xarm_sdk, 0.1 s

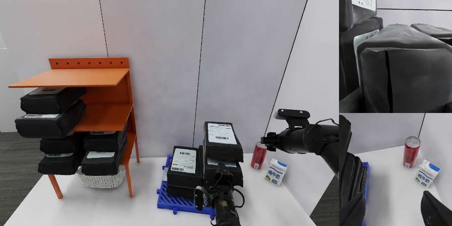R 357 -381 340, 77 -16 -62, -20 -98 1, 55. L 358 -209 211, 98 -19 -4, 4 0 100, 57. Camera -90 -22 683, 89 -2 -45, -3 -100 -1
right.set_servo_cartesian([357.1, -380.7, 340.5, 179.3, -51.6, -10.9])
right.set_gripper_position(470)
left.set_servo_cartesian([357.7, -209.0, 211.0, 92.1, 0.5, 79.3])
left.set_gripper_position(484)

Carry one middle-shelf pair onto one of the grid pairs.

right.set_servo_cartesian([357.0, -380.7, 340.7, 179.2, -51.5, -10.8])
right.set_gripper_position(466)
left.set_servo_cartesian([355.8, -215.6, 207.0, 91.4, -0.6, 77.8])
left.set_gripper_position(143)
